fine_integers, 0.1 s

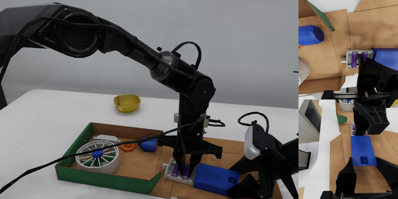R 271 -180 24, 10 69 -71, 99 -15 0, 64. L 287 -72 22, 0 -1 -100, -14 -99 1, 13. Camera -167 -73 435, 88 18 -45, 20 -98 0
27097,-17972,2391,-19142,-16423,-7812,6382,28719,-7245,2217,31257,-2157,39,1288

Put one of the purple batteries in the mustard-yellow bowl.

27111,-17972,2397,-19142,-16423,-7812,2336,28665,-7082,2493,31298,-2164,66,0
